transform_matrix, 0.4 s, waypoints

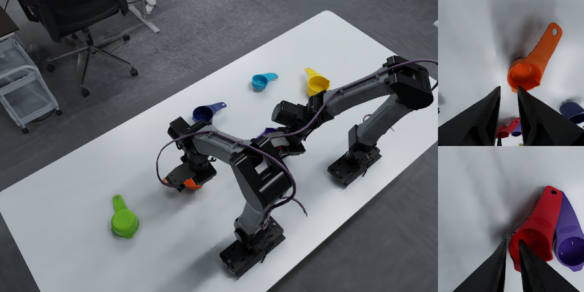R 170 -43 32, 13 32 -94, 93 -36 0, 19. L 246 237 77, 3 -1 -100, 100 -7 3, 26. Camera -193 520 1059, 42 -35 -84, -62 -78 1
right matrix: 0.341 0.931 0.127 0.170 0.875 -0.364 0.320 -0.043 0.344 0.002 -0.939 0.032; gripper: 0.019
left matrix: 0.072 0.997 0.029 0.246 0.997 -0.071 -0.011 0.237 -0.008 0.029 -1.000 0.077; gripper: 0.026

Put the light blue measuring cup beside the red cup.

right matrix: 0.339 0.932 0.126 0.176 0.876 -0.362 0.319 -0.046 0.343 0.002 -0.939 0.075
